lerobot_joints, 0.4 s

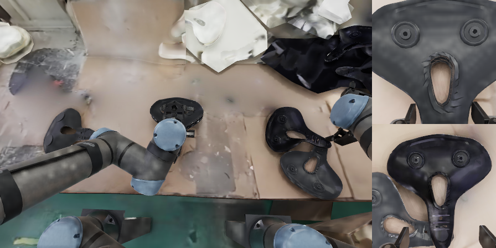R joints -108 -82 -126 -57 99 -83, 361 -517 148, 13 12 -98, 90 -42 7, 86. L joints -117 -91 -139 -21 104 -24, 365 40 85, 41 5 -91, 0 -100 -6, 70. Camera 72 -33 753, 45 4 -89, 3 -100 -3
{"right_j1.pos": -107.9, "right_j2.pos": -81.9, "right_j3.pos": -125.9, "right_j4.pos": -57.2, "right_j5.pos": 99.1, "right_j6.pos": -83.4, "right_grip.pos": 98, "left_j1.pos": -116.8, "left_j2.pos": -90.6, "left_j3.pos": -138.6, "left_j4.pos": -20.6, "left_j5.pos": 103.5, "left_j6.pos": -24.3, "left_grip.pos": 80}

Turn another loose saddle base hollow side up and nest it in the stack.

{"right_j1.pos": -107.7, "right_j2.pos": -82.5, "right_j3.pos": -126.7, "right_j4.pos": -55.8, "right_j5.pos": 99.1, "right_j6.pos": -83.2, "right_grip.pos": 98, "left_j1.pos": -116.7, "left_j2.pos": -90.8, "left_j3.pos": -138.7, "left_j4.pos": -20.3, "left_j5.pos": 103.4, "left_j6.pos": -24.2, "left_grip.pos": 98}
